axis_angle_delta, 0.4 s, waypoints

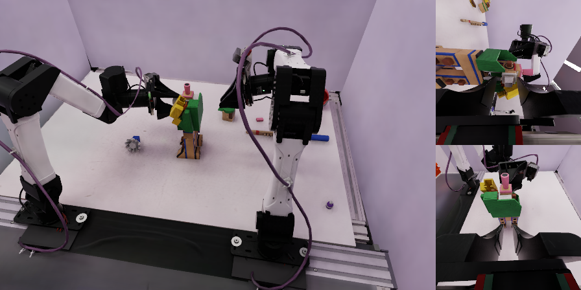R 340 -130 220, -6 97 -22, 100 6 -3, 24. L 331 12 202, 31 -95 -3, 4 -2 100, 50. Camera -346 -219 727, 70 11 -71, 15 -99 0

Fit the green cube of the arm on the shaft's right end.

right position: 1.4 -3.2 -5.6; rotation: -0.91 0.22 -0.36 13.2; gripper: 6.0
left position: -0.5 1.2 0.8; rotation: -0.36 -0.92 0.14 1.9; gripper: 5.6
